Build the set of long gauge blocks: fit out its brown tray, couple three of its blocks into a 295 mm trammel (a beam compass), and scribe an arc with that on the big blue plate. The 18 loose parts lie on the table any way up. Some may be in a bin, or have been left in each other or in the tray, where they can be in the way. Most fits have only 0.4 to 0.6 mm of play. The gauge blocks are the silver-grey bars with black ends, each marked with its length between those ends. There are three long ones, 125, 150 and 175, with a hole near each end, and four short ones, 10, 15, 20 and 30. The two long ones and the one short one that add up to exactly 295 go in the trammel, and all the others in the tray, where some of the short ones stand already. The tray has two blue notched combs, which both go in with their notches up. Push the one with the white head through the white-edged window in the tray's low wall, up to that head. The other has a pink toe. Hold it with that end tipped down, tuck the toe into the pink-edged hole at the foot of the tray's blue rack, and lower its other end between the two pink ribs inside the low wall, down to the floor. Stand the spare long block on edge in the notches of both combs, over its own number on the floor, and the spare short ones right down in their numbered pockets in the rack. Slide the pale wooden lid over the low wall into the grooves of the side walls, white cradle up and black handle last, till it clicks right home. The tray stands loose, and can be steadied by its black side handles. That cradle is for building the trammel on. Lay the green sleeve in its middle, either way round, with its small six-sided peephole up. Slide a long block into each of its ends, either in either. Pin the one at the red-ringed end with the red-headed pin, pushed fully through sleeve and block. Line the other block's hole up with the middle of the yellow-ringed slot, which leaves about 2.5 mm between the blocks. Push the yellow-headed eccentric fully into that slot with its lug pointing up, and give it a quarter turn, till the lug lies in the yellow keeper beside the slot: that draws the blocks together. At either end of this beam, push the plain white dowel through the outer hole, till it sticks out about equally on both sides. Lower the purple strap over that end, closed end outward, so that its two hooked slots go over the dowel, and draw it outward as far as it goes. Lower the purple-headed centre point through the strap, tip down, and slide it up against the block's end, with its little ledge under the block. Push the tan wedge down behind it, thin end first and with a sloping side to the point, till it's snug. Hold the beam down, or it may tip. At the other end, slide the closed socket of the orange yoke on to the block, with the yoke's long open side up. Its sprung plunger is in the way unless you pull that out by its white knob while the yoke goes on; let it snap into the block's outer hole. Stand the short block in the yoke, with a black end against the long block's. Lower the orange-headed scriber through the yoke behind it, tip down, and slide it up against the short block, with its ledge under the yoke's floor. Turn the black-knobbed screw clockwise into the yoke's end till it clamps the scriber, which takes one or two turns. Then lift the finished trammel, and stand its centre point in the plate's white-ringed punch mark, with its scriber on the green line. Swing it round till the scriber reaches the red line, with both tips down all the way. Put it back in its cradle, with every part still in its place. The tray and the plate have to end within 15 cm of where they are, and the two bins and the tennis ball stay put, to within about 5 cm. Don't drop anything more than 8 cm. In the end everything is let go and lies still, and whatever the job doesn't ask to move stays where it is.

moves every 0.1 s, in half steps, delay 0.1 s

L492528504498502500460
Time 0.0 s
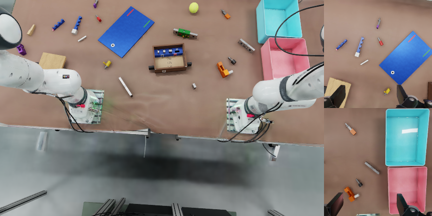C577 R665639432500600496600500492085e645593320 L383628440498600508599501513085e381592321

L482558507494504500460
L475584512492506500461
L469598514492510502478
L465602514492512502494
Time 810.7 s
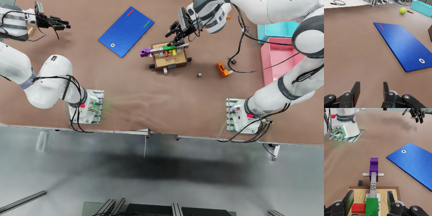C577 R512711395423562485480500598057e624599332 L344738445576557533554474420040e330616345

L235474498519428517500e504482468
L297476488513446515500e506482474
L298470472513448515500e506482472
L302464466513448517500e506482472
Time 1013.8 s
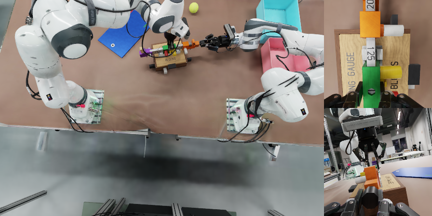C577 R568731405401494484483529594026e709670347 L517729396499600500520500402029e427610338

R496506498366488466490
R496508498366488466490
R496508500366488466490
R498508500366488468490
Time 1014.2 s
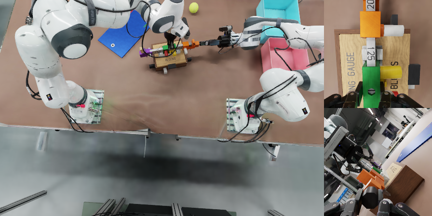C577 R568732405401495485487584552026e704660352 L517729396499600500520500402029e427610338

R498506502366490468490
R500504504368490468490
R500504504408492475490
R500500506447492483490
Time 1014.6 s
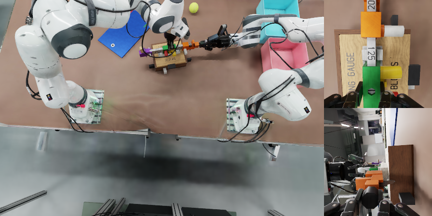C577 R567733404401496484498599486026e698651356 L517729396499600500520500402029e427610338

R502500508477494489490
R502500508490496493490
R502500508496496494490
R502500508498496494490
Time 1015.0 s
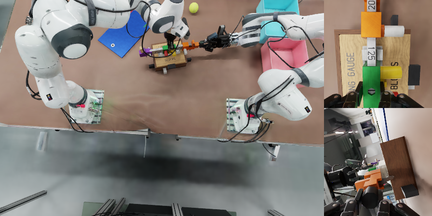C577 R567733404401496483502596471026e695648358 L517729396499600500520500402029e427610338

R502500508500496494490
R502500506502496494490
R502500506502498494490
R502500506
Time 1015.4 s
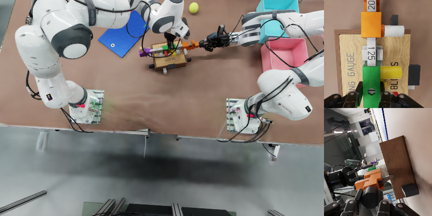C577 R567733404402497481503595470026e693646359 L517729396499600500520500402029e427610338

R502502504
R504502502
R504502502
R504502502
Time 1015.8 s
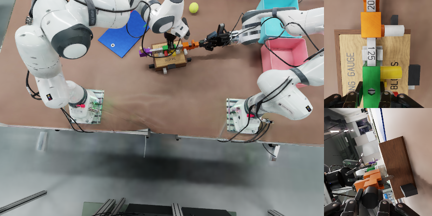C577 R567733404402500480506595470026e691643359 L517729396499600500520500402029e427610338

R504502502
R504502502
R504502502
R504502502
R504502502
R504502502500502502515
R502502502502502500515
R502500502502500500516
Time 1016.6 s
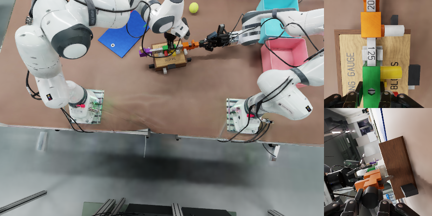C577 R567733404402499481504595469029e692644359 L517729396499600500520500402029e427610338

R502498502504500500509
R498492500
R498492500
R496492500
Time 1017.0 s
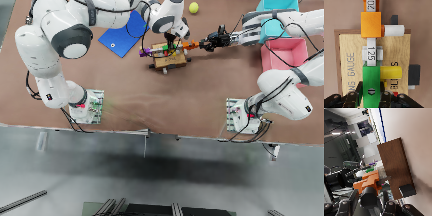C577 R568734404402499482505595470041e692645359 L517729396499600500520500402029e427610338

R496492498
R498494498
hold
hold
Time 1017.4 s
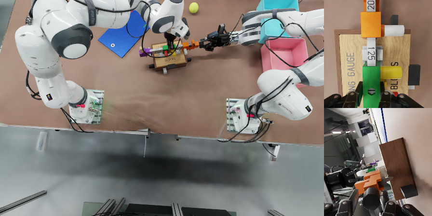C577 R567733405402499482504596471041e692645359 L517729396499600500520500402029e427610338

R506502498
R508502500
R506500500543500507500
R504500500587500517500
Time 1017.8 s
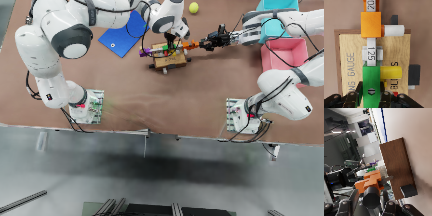C577 R568733405402499482504596473041e693645359 L517729396499600500520500402029e427610338

R500498500622502525500
R498498502636502530500
R496498504640502534500
R496498504640502534500
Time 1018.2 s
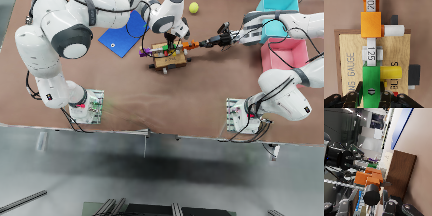C577 R569733404402502480495594533041e697648356 L517729396499600500520500402029e427610338

R494496506642502536500
R492496504642502536500
R492496504642502536500
R490496503642504536500
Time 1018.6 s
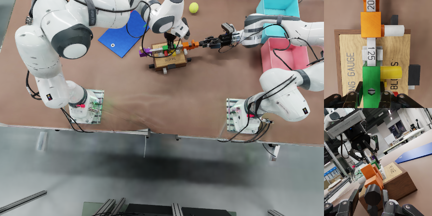C577 R569733405402502480482543588041e704658352 L517729396499600500520500402029e427610338

R490496503640504536500
R490496501640502536500
R488496499596502526500
R488496499553502517500
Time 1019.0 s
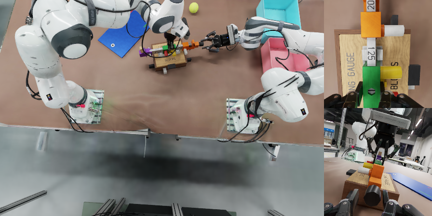C577 R570732405402501480481469593041e710670346 L517729396499600500520500402029e427610338

R488498497519502509500
R488502493506500504500
R489506491500498500460
R489508489498498500460
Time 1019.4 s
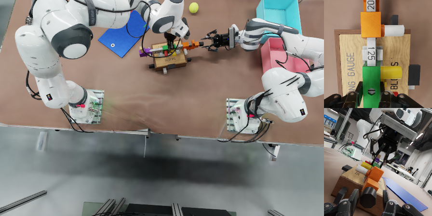C577 R569731406402499482485453587041e711676344 L517729396499600500520500402029e427610338

R491508490496498500460
R492508492496498500474
R492508492496498500474
R492508492496498500474
